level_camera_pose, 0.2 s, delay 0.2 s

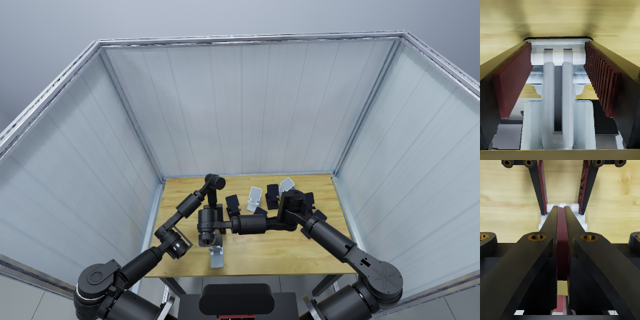R -138 1135 437, -3 95 30, 100 1 8, 0. L -138 1218 465, 5 81 -59, 100 0 8, 43. Camera 1244, -1 76 65, 100 1 0
R466784359497595530600501508000 L466805366505581441600500508043

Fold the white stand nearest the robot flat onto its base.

R466787353497595530600500508000 L466805366505581441600500508035
